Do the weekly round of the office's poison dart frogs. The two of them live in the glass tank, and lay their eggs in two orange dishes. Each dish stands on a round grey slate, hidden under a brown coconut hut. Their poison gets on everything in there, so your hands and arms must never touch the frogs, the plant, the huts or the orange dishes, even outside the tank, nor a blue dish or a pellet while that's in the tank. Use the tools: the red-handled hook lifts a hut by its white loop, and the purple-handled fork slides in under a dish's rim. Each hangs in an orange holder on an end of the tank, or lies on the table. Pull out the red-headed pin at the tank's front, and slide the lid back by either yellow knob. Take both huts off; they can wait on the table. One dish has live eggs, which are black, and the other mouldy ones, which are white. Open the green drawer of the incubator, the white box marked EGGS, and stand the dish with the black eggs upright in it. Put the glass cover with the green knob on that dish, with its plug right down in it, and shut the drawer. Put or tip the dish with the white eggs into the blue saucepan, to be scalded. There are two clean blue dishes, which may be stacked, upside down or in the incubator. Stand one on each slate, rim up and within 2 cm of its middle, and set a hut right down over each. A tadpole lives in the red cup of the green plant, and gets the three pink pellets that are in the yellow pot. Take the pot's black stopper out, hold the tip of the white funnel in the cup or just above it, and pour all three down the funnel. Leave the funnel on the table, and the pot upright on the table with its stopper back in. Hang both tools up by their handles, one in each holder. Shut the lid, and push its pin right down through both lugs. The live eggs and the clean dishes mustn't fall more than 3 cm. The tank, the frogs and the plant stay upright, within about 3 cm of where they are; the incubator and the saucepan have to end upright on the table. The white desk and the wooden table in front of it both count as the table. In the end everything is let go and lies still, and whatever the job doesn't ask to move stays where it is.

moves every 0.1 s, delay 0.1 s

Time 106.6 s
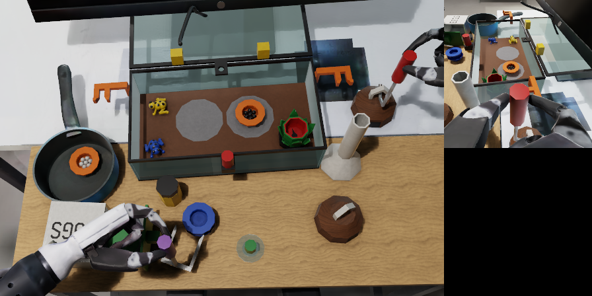C567 R571668357411543512511497599020e613638266 L476676286595518476524503597018e379656236

L502504499
L501502499
L501501499
L501501499
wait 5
L502504501500499499490
L505507503501499498490
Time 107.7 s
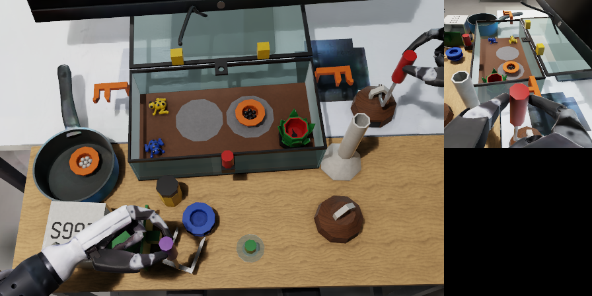C567 R571668357411543512511497599020e613638266 L476677286595517475525503597018e380658236

L506505508
L506501513
L507498518
L508498521
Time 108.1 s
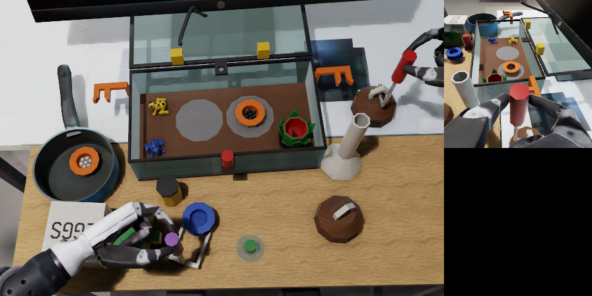C567 R571668357411543512511497599020e613638266 L478679288596516476524502597018e382661238

L508498522
L508498522
L506497516
L504497509
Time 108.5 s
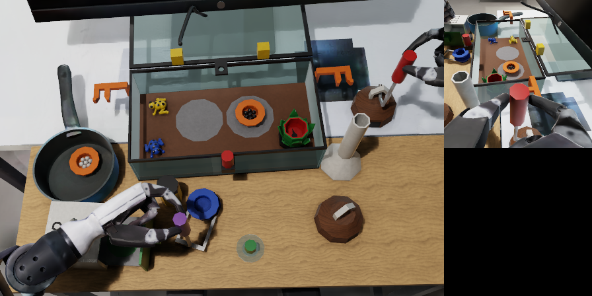C567 R571668357411543512511497599020e613638266 L481679296596516476524502597018e385663244

L501498504
L500499502
L499494502
L499488502
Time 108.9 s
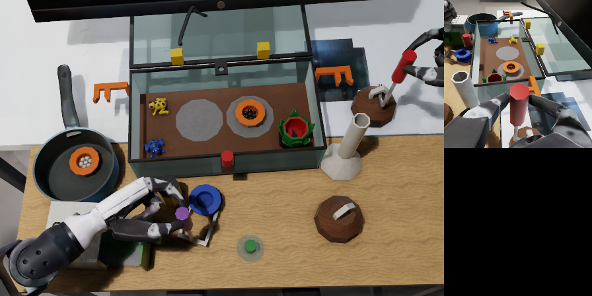C567 R571668357411543512511497599020e613638266 L481679297596516476524502597018e386663245

L499479501
L499472501
L498480502
L498490503
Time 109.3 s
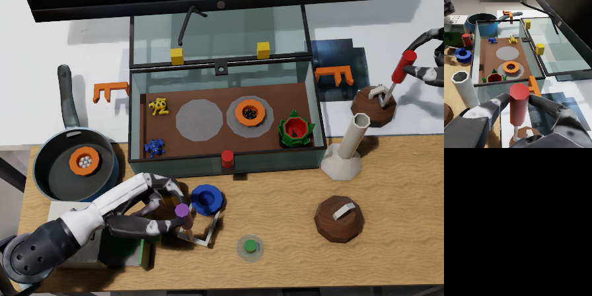C567 R571668357411543512511497599020e613638266 L482673297596515475525503597018e385660246

L499497502
L499498502
L499497501
L499498501
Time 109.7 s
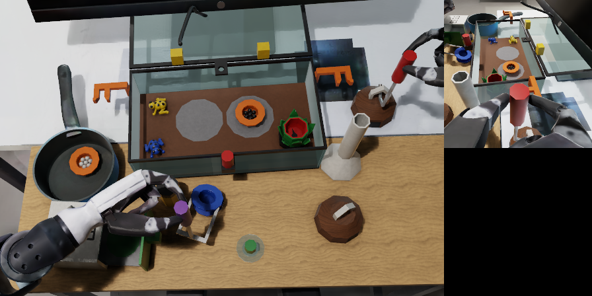C567 R571668357411543512511497599020e613638266 L482672297596516475525503597018e385659247

hold
hold
hold
hold
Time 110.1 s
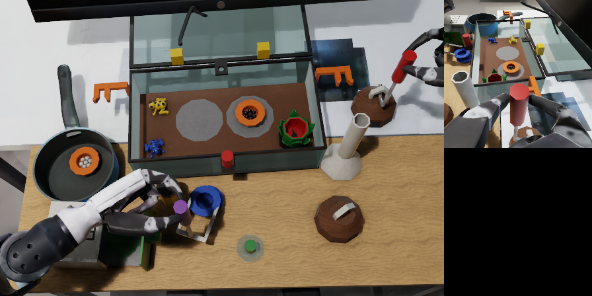C567 R571668357411543512511497599020e613638266 L481671297596516475524502597018e384658246

hold
L496501491
L493502484
L493503484
L497507490
L500510496
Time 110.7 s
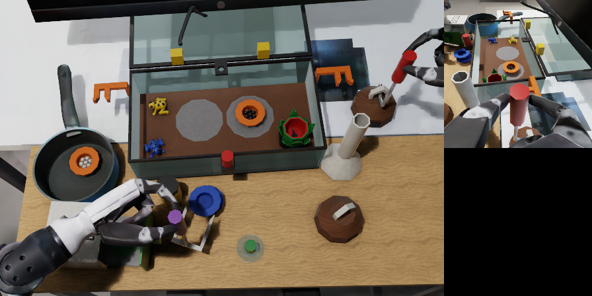C567 R571668357411543512511497599020e613638266 L479671293596516476524503597018e382658243

L501512498
L501512499
L502511498
L502510499
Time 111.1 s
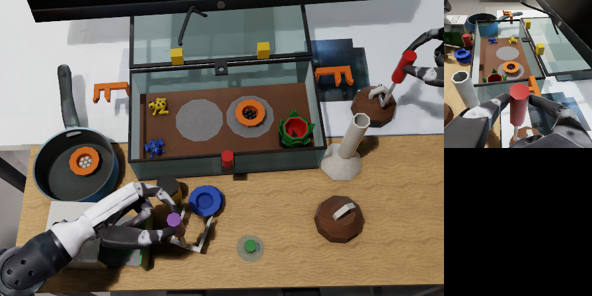C567 R571668357411543512511497599020e613638266 L479674293596516477523502597018e383659242

L502510499
L502510499
L502508497
L502505497
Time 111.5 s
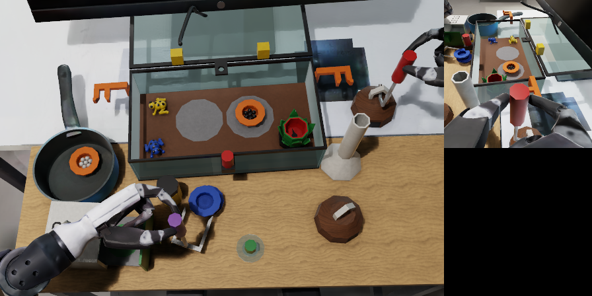C567 R571668357411543512511497599020e613638266 L479677294596516477523502597018e383661242

L502503497
L502502498
L502502498
L502502498
hold
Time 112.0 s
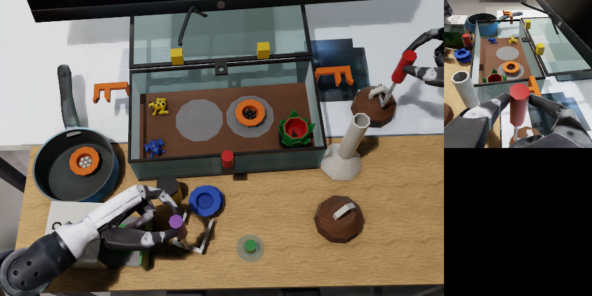C567 R571668357411543512511497599020e613638266 L479678294596516477523502597018e383661242

hold
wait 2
L503499508
L506498516
L508498521
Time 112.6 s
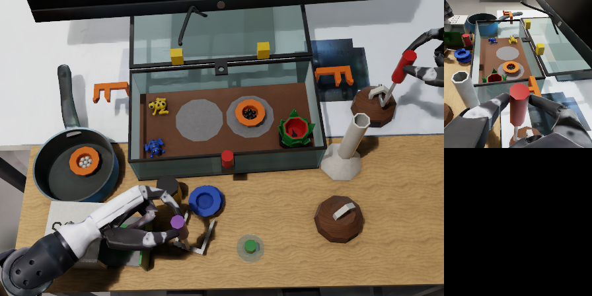C567 R571668357411543512511497599020e613638266 L480679295596516476524503597018e384662243

L508497522
L507498522
L508498522
L506498515
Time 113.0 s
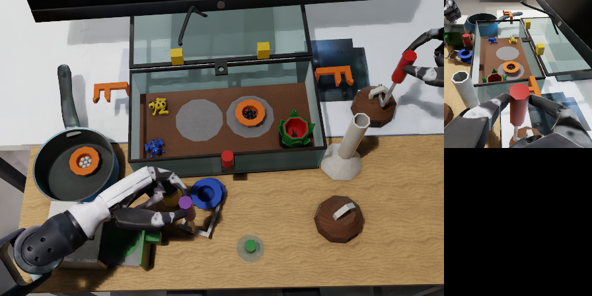C567 R571668357411543512511497599020e613638266 L483679302596516476524502597018e388663248

L504498509
L500499506
L499499505
L498494505
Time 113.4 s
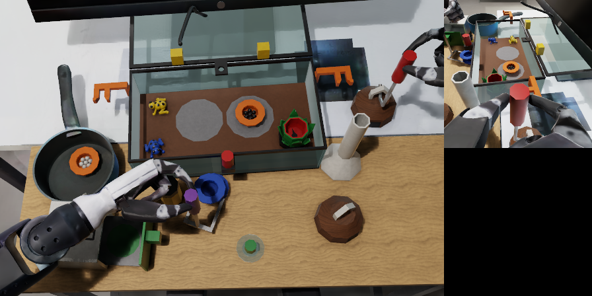C567 R571668357411543512511497599020e613638266 L484678304595516474526503597018e390664251

L498488505
L498479505
L498472504
L497480503
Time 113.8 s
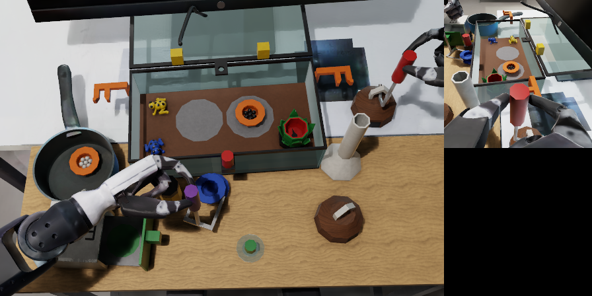C567 R571668357411543512511497599020e613638266 L485674305595515474525504597018e389662252

L498490503
L498498502
L498499502
L498498502
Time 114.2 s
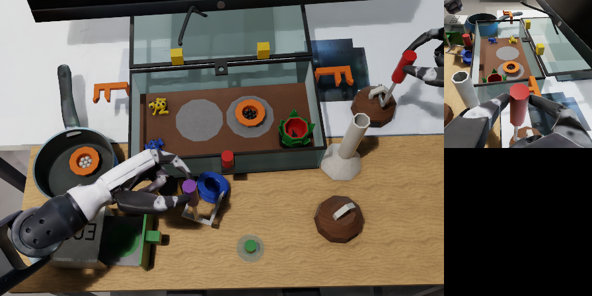C567 R571668357411543512511497599020e613638266 L484671305595516475525502597018e389660253

L498499502
L499499502
hold
hold
hold
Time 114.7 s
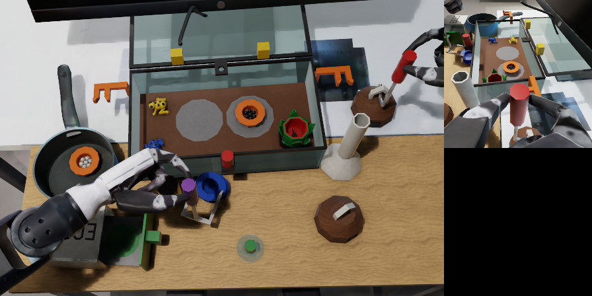C567 R571668357411543512511497599020e613638266 L484671305596516475525502597018e389660253

hold
hold
L501501496500495500490
L502502491500491500490
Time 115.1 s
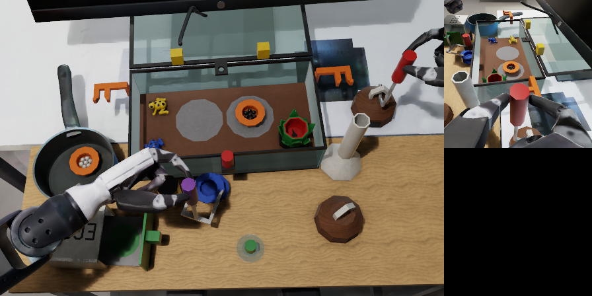C567 R571668357411543512511497599020e613638266 L484670306596516477523502597018e389660252

L506502482500489499490
L508503478499487498490
L509502478499489498490e501504498
L510502480499491498490e503500504
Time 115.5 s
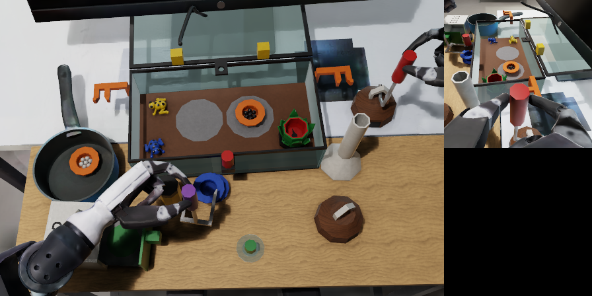C567 R571668357411543512511497599020e613638266 L484670302599516497503501600018e388663249

L507501487500497499490
L505500493
L503505498
L502509499
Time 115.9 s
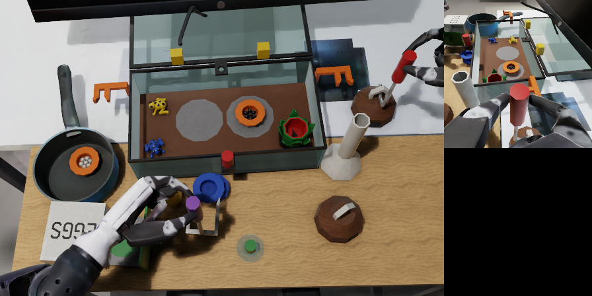C567 R571668357411543512511497599020e613638266 L486671299599514503497501600018e388663250

L502512499e501495505
L503512498e500492507
L502510499
L500507501
